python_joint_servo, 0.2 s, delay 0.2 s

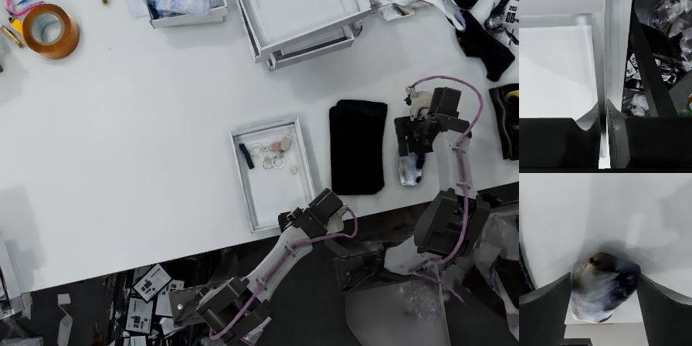R joints -26 112 74 -47 -2 -23, 298 -385 16, 8 -1 -100, -4 -100 1, 67. L joints -58 103 67 -54 1 32, 159 1 36, -3 0 -100, -100 -1 3, 5. Camera 256 51 1223, 5 -1 -100, -19 -98 0
right.servo_j([-0.446, 1.953, 1.291, -0.829, -0.029, -0.409])
right.gripper.move(0.067)
left.servo_j([-1.013, 1.802, 1.163, -0.950, 0.023, 0.551])
left.gripper.move(0.005)

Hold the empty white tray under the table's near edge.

right.gripper.move(0.050)
left.servo_j([-1.003, 1.833, 1.159, -0.936, 0.028, 0.568])
left.gripper.move(0.000)
